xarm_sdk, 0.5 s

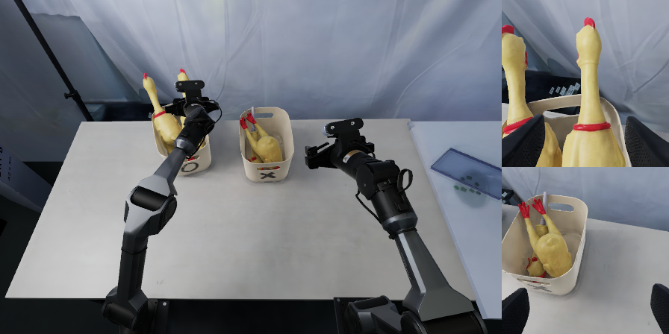R 366 -207 327, 77 21 -60, 26 -97 0, 99. L 622 201 238, 82 34 -47, 27 -94 -20, 60. Camera -85 -30 929, 54 3 -84, 1 -100 -2
right.set_servo_cartesian([366.4, -207.1, 326.9, -179.8, -53.0, 14.8])
right.set_gripper_position(847)
left.set_servo_cartesian([621.7, 201.0, 237.8, -157.0, -59.1, -4.0])
left.set_gripper_position(513)

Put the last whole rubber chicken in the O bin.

right.set_servo_cartesian([366.4, -207.0, 326.8, -179.8, -53.0, 14.9])
right.set_gripper_position(850)
left.set_servo_cartesian([544.9, 206.6, 316.7, -157.2, -59.9, -3.8])
left.set_gripper_position(850)
